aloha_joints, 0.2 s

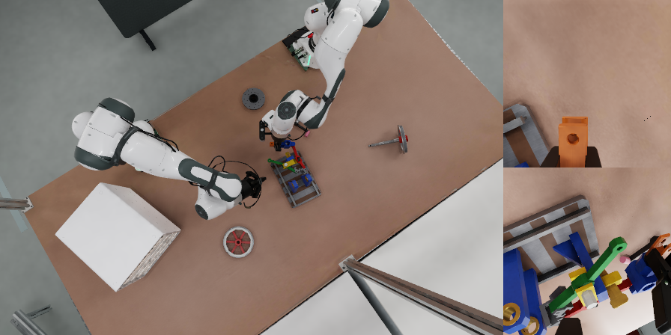R joints -4 5 36 -137 84 140 80, 418 -125 204, 0 78 -62, -88 30 37, 0. L joints -21 19 -38 -127 22 146 50, 302 36 121, 5 -8 -100, -83 55 -9, 18. Camera 547 -258 1466, -16 9 -98, 56 83 -1
[-0.361, 0.334, -0.671, -2.209, 0.382, 2.545, 0.874, 0.21, -0.061, 0.080, 0.621, -2.394, 1.463, 2.440, 1.400, 0.00]

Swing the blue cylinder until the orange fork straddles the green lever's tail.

[-0.336, 0.354, -0.680, -2.180, 0.342, 2.487, 0.918, 0.00, 0.013, 0.301, 0.656, -2.316, 1.587, 2.595, 1.236, 0.00]
